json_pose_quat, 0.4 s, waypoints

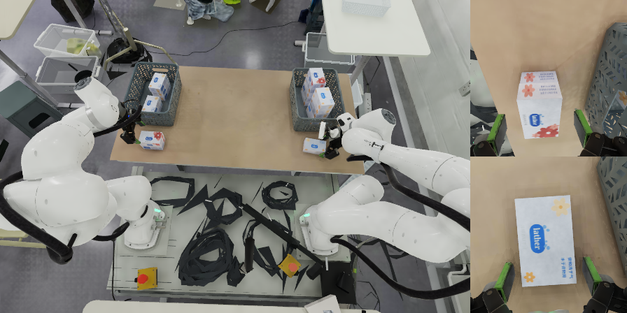R 321 -413 18, 8 41 -91, 98 -18 0, 82. L 321 424 89, -1 -24 -97, 100 -4 0, 81. Camera -221 -24 1069, 42 2 -91, 4 -100 0
{"right": {"position": [0.321, -0.413, 0.018], "rotation": [0.135, -0.752, -0.624, -0.163], "gripper": 0.082}, "left": {"position": [0.321, 0.424, 0.089], "rotation": [0.083, 0.717, 0.687, -0.087], "gripper": 0.081}}

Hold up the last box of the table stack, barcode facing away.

{"right": {"position": [0.321, -0.412, 0.022], "gripper": 0.028}, "left": {"position": [0.328, 0.398, 0.143], "rotation": [0.141, 0.726, 0.673, -0.034], "gripper": 0.082}}
